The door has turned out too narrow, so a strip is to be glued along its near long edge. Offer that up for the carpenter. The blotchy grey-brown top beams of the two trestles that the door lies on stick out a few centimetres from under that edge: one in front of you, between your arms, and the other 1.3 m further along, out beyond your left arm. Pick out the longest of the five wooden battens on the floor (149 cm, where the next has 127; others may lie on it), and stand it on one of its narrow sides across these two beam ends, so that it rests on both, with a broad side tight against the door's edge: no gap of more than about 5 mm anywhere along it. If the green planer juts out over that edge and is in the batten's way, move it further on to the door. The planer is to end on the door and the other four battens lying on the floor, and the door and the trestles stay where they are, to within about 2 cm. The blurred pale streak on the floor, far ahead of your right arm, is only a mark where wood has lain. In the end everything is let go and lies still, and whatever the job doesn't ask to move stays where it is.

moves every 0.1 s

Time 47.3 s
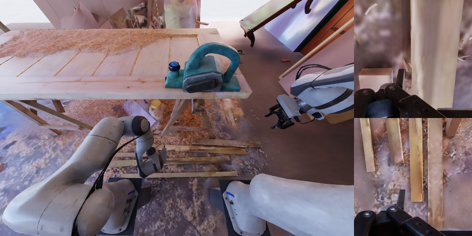C558 R645643330476597499508503600084e599514251 L448777290497600495502495400081e434618309

R453410498499500497500 L519520501
R448411500499499496500 L509519502
R447412500499499495500 L503515503e519506492
R449413500498500495500 L500512502e518502493
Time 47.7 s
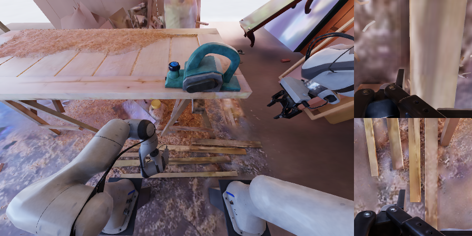C558 R630618333480598499507503600084e589510235 L451780289496600496503496400081e441620306

R452412501498500495500 L500509502
R455411503498500495500 L503506502
R456412505498500495500 L504504502
R456412506498500495500 L504503503
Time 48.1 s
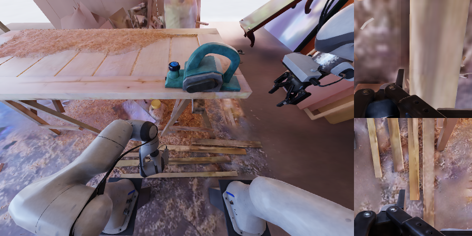C558 R617596334485599499508502600084e582510225 L451781289496600495504496400081e444620305

R455413507498500495500 L503503503e513496497
R454414508498500495500 L502502502e514496497
R453415509498500494495 L500500501
R452416510498499494495 L500498500
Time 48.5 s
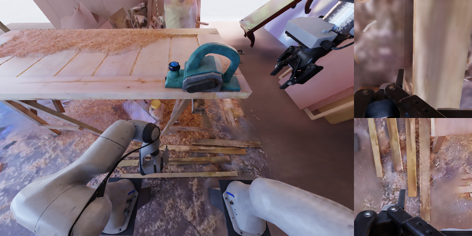C558 R600569338491600500508500600081e579511221 L451783290496600495504495400081e447620304

R451418512498499494494 L501497499
R450419513498500494500 L500498498
R448427516497500495500 L499498498
R447434518497500496500 L498498498e506497499
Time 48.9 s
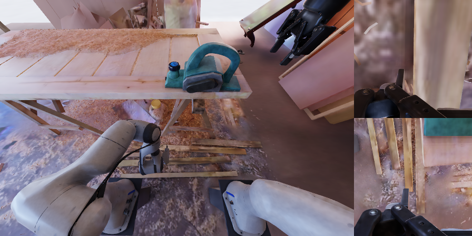C558 R584547340497600502508498600077e578511225 L452783290496600495504495400081e448619304

R443448520496500497500 L499498498e508496498
R441458521496500498500 L498498499
R437472521496500499500 L500498499
R435482521497500499500 L502498499
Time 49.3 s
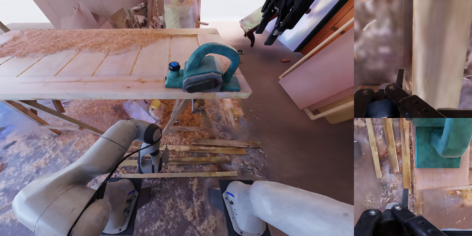C558 R567537345499600502508498600077e579510234 L451782290496600494504495400081e449619304

R433490520
R431493518
R433495517497500500495
R436495516497500500495
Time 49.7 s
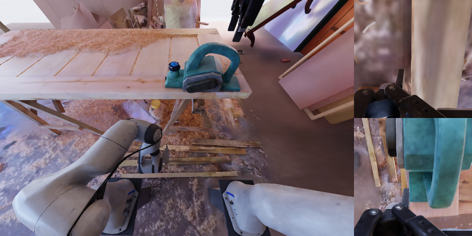C558 R542536350501600502508498600074e578512246 L452782290496600494504495400081e450618304

R447494514 Le506500497
R455494513 Le507500497
R469493511
R479493508
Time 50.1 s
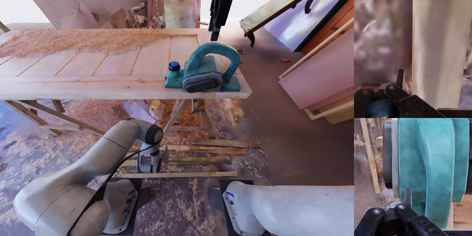C558 R528537354501600502507498600072e576514256 L451782290496600495504495400081e451618303

R490493505
R496493502
R500493499
R501493498
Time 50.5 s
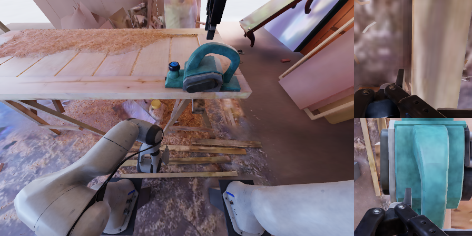C558 R526537355500600501508499600072e575516260 L452782290496600495504495400081e452618303

R501494497
R501494497
R501495498
R500497500
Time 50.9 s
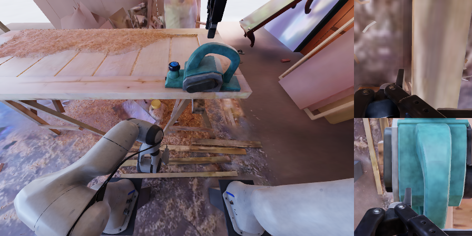C558 R526535355500600500508500600072e575516261 L452782290496600494504495400081e452618303

hold
hold
hold
hold
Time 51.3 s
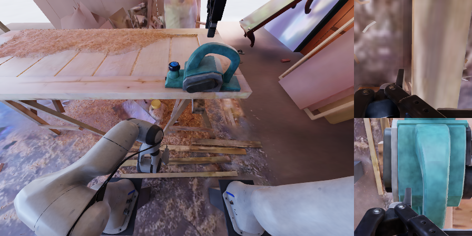C558 R526535355500600499508501600072e575517262 L452782290496600494504495400081e452618303

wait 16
R501506499 L500504500
R501510499 L500508500
R500521499501500500490 L500516500
R499530500501499501490 L500524501
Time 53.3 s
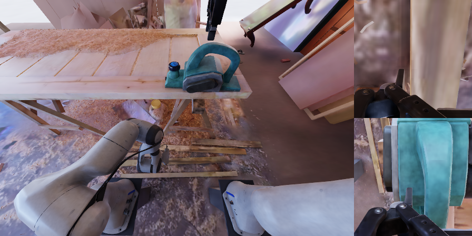C558 R527538355502600499508501600066e575516260 L452783290496600493504494400081e452618303

R498538499501499502485 L500526502
R500541498501499502493 L500526502
R502535497501498502491 L500521502
R502527497501498502500 L500516502
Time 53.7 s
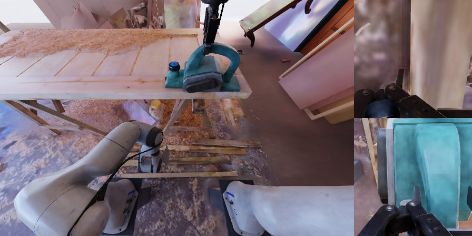C558 R526549355503600498509501600053e576514255 L452787289496600493505493400081e451622302

R501515497501498503500 L500512502
R499507499502498503500 L501510502e506509493
R498502500502498504460 L500508501502501500460e507507494
R497500501502497504460 L500505501501501501460
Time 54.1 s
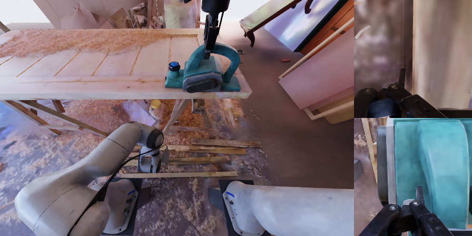C558 R527552354503600499510501600045e576513252 L452789290496600494504494400072e452624301

R497500502501497504460 L500502500501500501460
R496500502501497504460 L501500500500500500460
R497501501500498503467 L501499500500500500460
R497501501500498502467 L501499499500500500460
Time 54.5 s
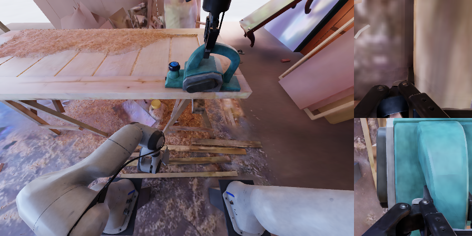C558 R527551354500600500509500600034e576513250 L451790290496600495504495400061e454625300

R497501501500498501467 L501499499500500500460
R497501501
R497501501
R497501501
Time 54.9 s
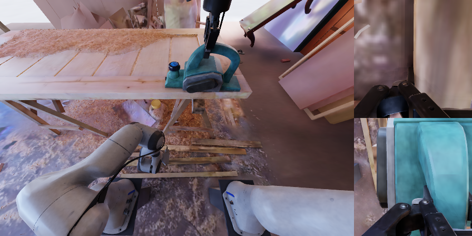C558 R527551354500600499508501600034e576513250 L451790290495600495504495400061e454625300

R497501501
R497491500502499500490 L501493499
R497481500503500501490 L501486499
R497476500504500501490 L501475499
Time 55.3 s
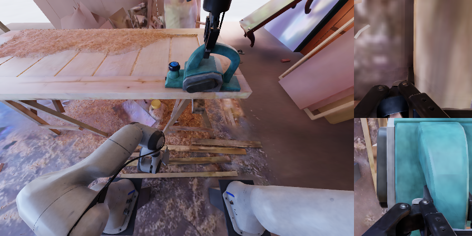C558 R527551354500600499507501600034e576513250 L451790290495600495504495400061e454624300

R497473500505500501490 L501467499499500500490
R497470500505500501490 L501461499
R497468500506500501490 L501458500498499499490
R497467500506500501490 L501459500
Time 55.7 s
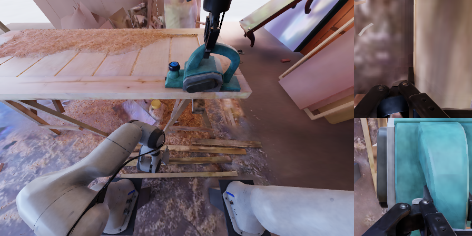C558 R527551354500600500507501600034e576513250 L451785290495600494503494400061e454620301

R497461499507500502490 L501457499
R497455499509500502490 L500454498497499499490
R497455499509500502490 L500460497
R497455499509501502490 L500467497
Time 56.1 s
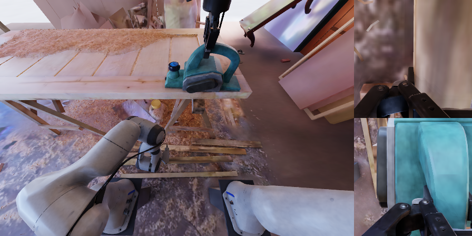C558 R527551354500600500507500600034e576513250 L452780291495600493503494400061e455615303

R498455500508501502490 L500474496
R499455500508502502490 L500479495
R499455500508502502490 L500481495
R499455500508502502490 L501482496
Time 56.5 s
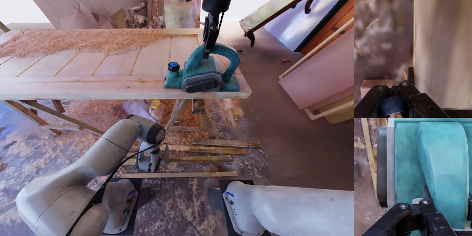C558 R526551353500600500506500600034e576513250 L451777291495600493504493400061e455612304

R500455500508502502490 L501483497
R502455502508503502490 L500487497
R504455502508503502490 L499492496
R505455503508503502490 L498497496
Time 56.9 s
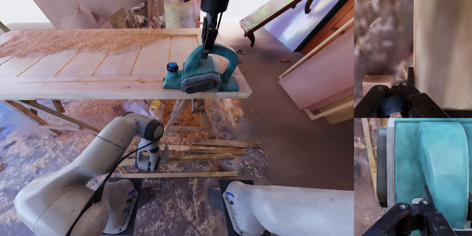C558 R525551353500600500505500600034e576513250 L452773290496600491506492401061e453608306

R505455503508503502490 L499501497
R505455503508503502490 L500503499
R505455503508503502490 L500504501
R505455503508503502490 L500504502
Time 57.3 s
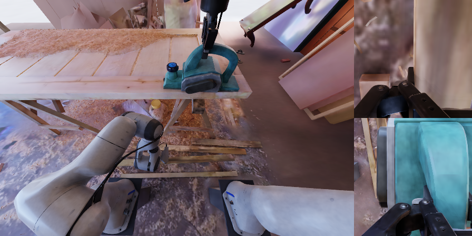C558 R525551353500600500505500600034e576513250 L452772289496599491505491401061e453608306

R505455503508503502490 L500504502
R505455503508503502490 L500504502
R505452503509503502490 L495503501
R505449503509503502490 L490503500
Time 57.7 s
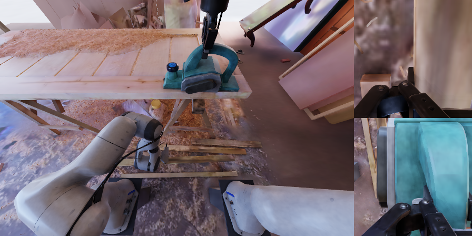C558 R525551353500600500505500600034e576513250 L451772290496600491504491400061e452608306

R505446503509503502490 L477501498
R505443503509503502490 L464499495499500500490
R505440503509503502490 L446496492497500500490
R505439502508503502490 L433493489496500500490
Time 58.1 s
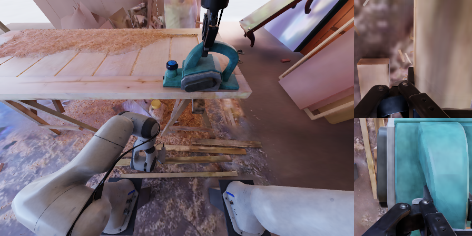C558 R525549353499600501505499600034e576513250 L442772289496599491503491400061e445609308

R506438502508503502490 L424490487496500500490
R506439502507503501490 L420488485496500500490
R506440504507504501490 L419486483495500499490
R506441505507504501490 L421485483495500499490
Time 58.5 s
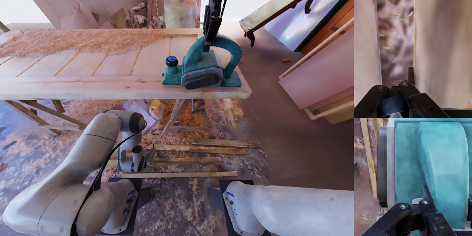C558 R525544352499600502504498600034e576513250 L418770285496599487503487401061e425609312

R506444509507504502490 L422484484495500499490
R506446511507504502490 L422482486495500499490
R505449514507504502490 L423481486495500500490
R505450516507505501490 L422481485494500500490
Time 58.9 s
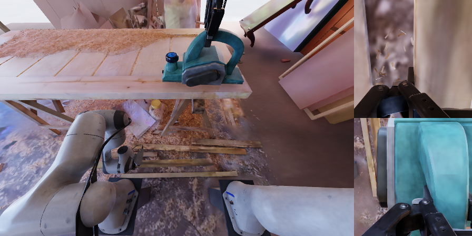C558 R525541353499600502503498600034e576514253 L397768281496599485503485401061e406607312

R505452519507505502490 L423480485494500500490e431471485
R504454521507505502490 L424480486494500499490e433469481
R504456522507506502490 L430475489494500499490
R504458522507506502490 L434471492495500499490
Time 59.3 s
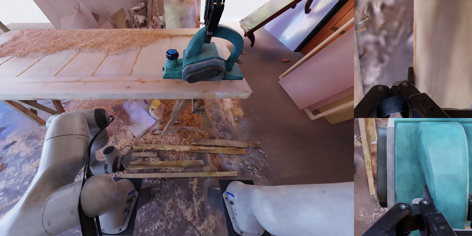C558 R525540357500600502502498600034e575516259 L372763276496598481503481402061e385599306

R504461520506506502490 L445460497496501499490
R504463518506506503490 L456451500497501499490
R504466515506506503490 L471436504
R504469512507507502490 L483424504499501499490
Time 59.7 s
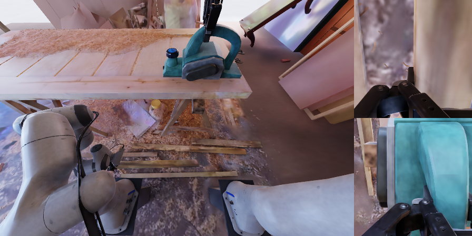C558 R525541362499600501502499600034e575518264 L358752278496598481502481402061e376587301

R505472508507507502490 L493413506
R504474506508507502490 L499406506500500499490
R504476505509506502490 L502402505500500499490
R504478505509506502490 L503400505501500499490
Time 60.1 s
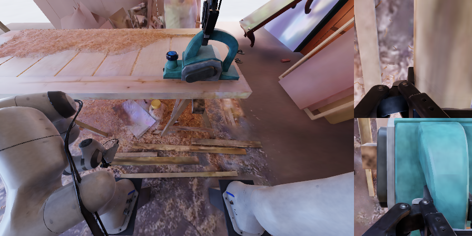C558 R525544363499600500502500600034e575518265 L356733282495599484501484401061e376567297

R506478503509506502490 L503399504
R507476500508506502490 L502399505501500499490
R508473498507506501490 L501399505502500499490
R508470497507506501490 L500399506503500500490
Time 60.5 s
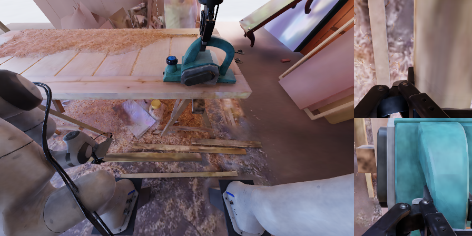C558 R524550364500600499502501600034e575518264 L356709285496599486501486401061e382541284

R507469498507506501490 L500399506505500500490e550414403
R507468499507506502490 L499399506506500500490e560425399
R506468500507506502490 L499400506508499500490
R506471500507506502490 L500401506511499500490
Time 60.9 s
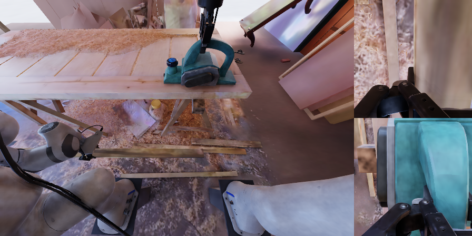C558 R524551363500600498502502600034e576517263 L355681289496600492500492400061e396518257

R506474500506506502490 L499401504515499500490
R505477501505506502490 L498402503518499500490
R505482501504506501490 L497402503522499499490
R505486501503506501490 L496402504524500499490
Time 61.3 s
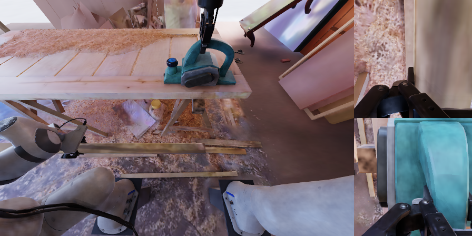C558 R524551363500600499503501600034e576517263 L352656290495600507500507400061e416511230

R504491501502506501490 L497402506526500499490
R504496501501505501490 L499402509528500499490
R504498501501505500490 L500402511529500499490
R504500501501505500490 L499401512530500498490
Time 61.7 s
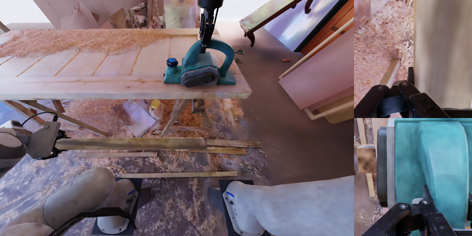C558 R524551363500600499503501600034e576517263 L349634290494596526501526403061e431515207

R504500502501505500529 L498401512530501498490
R504500502501505501529 L496400513529501498490
R504499502501505501529 L494398513529501499490
R505500500500505500522 L493397513529501498490
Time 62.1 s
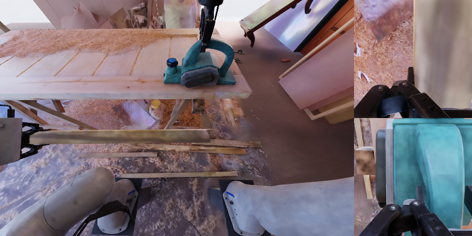C558 R524550363499600501503499600053e576517262 L347607292493585552501552415061e443529187

R506499500499505499513 L494400515529502498490
R506496501498505499505 L495404516529502498490e498530465
R506483501497505499500 L497416521530503498490e490527468
R506470501497505499500 L499427524530503497490
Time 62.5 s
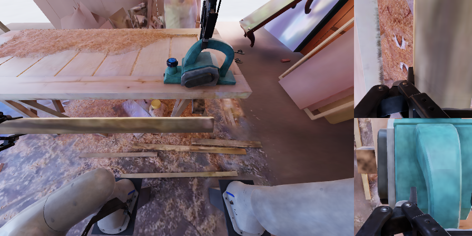C558 R524545363498600503503497600062e575517262 L346586296493569572500572431061e445538177

R505460501496505498500 L502445531531502497490
R503459504496505498500 L504457537533502498490
R500474507496505499500 L504469530525501498490
R499487511496506500500 L508478533526502498490
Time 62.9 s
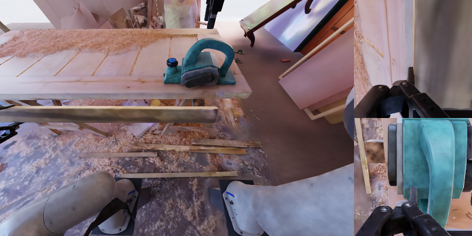C558 R525530361499600504501496600062e572521270 L347578304494550587499587450061e437544169

R500496512495507500500 L510481536528501498490
R500504510495507499500e467540544 L509482540531501498490
R498509508495507499500 L512484542532501498490
R498512506495507499500 L510482531525502497490
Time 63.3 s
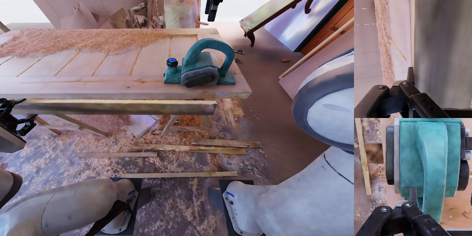C558 R525527363498600503502497600062e566528278 L350580315493529596498596471061e420553161

R500512505496507498500 L507479519518502496490
R502511503496507497500 L501477507512501497490
R501509503497506497500 L493477498508499498490
R501505503498504498500 L489480496506499498490e500506497
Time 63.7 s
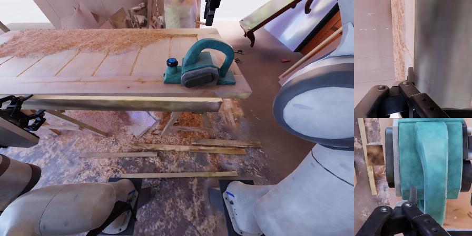C558 R525530363500600501506499600062e563531282 L353578319496520598499598480061e408561158

R502500502 L489482497505499498490
R503496500 L491484498504500499490
R503495499 L494487500
R502496499 L498491501
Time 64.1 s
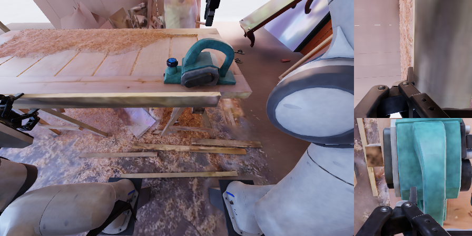C558 R525530364499600501508499600062e562533283 L350575318494516599500599484061e409562157

R501499499 L501496502
L503499503
L502501502
L501502502
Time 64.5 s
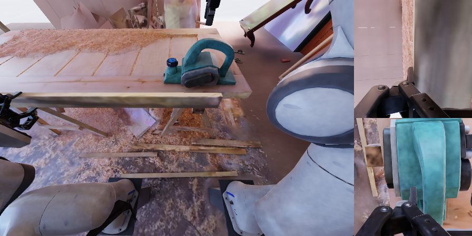C558 R525530364499600501508499600062e562533283 L351574318496515599500599485061e409562157

L500502501
L500502501
L499502501
R501500499500499499500 L499505505
L499507508500499500490
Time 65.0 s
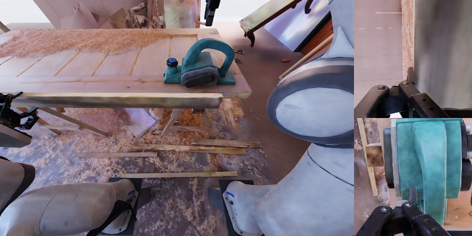C558 R525530364499600501508499600062e562533283 L351574318496516599500599484061e407563158

L497512516503499500490
L495517523505498499490
R501500501 L495520529507499499490
R501500502 L497518533509500499490
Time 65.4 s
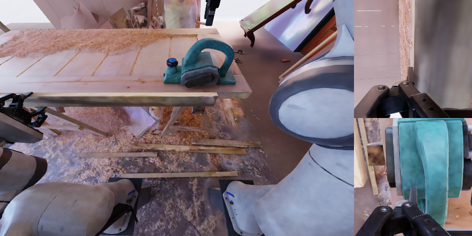C558 R525530363500600501508499600062e562532282 L350580325495515599500599485061e393566160

R501500503 L498512531510500499490
R501500503 L498507527510500499490
R500500503 L498501520509499500490
R499500502 L497498515508499501490
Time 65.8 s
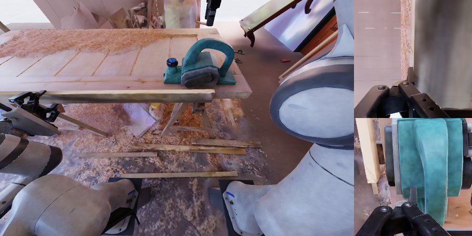C558 R526530363500600501508499600062e563532282 L350586334496510599502599490061e374578167

R498500502 L497497511507499501490
L497497510506499501490
L498498509505499501490
L498500510505499501490
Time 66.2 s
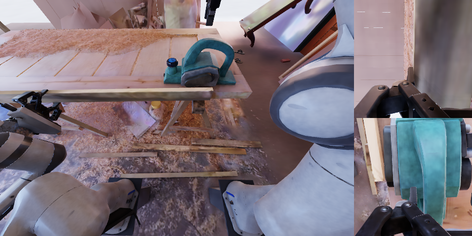C558 R525530364500600501507499600062e563532282 L349586336496507600502600493061e369584169

L498503511504499501490
L498505511503499501490
L498508511
L498510511
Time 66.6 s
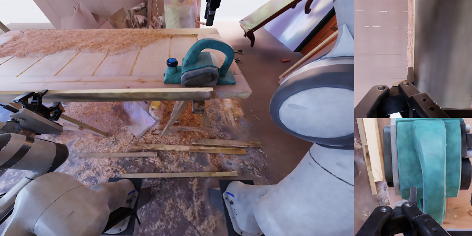C558 R525530364500600501507499600062e563532282 L349586336495504600502600496061e368588170

L498513512
L498515512
L498516512
L498517512
